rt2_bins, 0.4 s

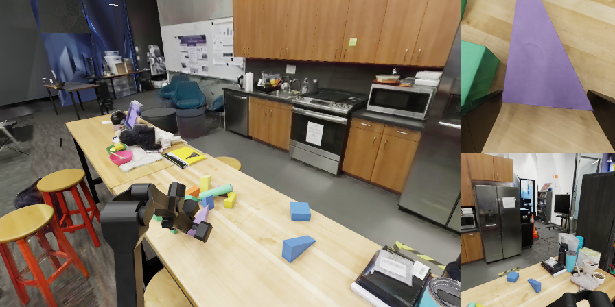R 397 177 25, 52 5 -85, 8 -100 -1, 86. Camera -104 -313 665, 77 48 -43, 52 -86 -3

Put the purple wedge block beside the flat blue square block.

0 128 128 127 128 129 127 167
